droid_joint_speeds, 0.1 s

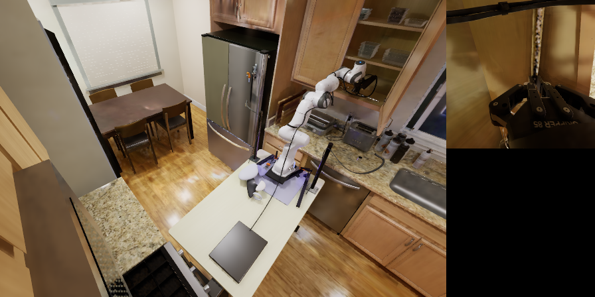R joints 2 23 -26 -64 12 115 -94, 752 -221 525, 47 -15 -87, -83 28 -49, 14. Camera -1413 -451 1382, 58 49 -65, 65 -76 0

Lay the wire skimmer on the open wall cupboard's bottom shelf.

[0.00, -0.03, 0.01, -0.05, 0.00, 0.08, -0.01, 1.00]
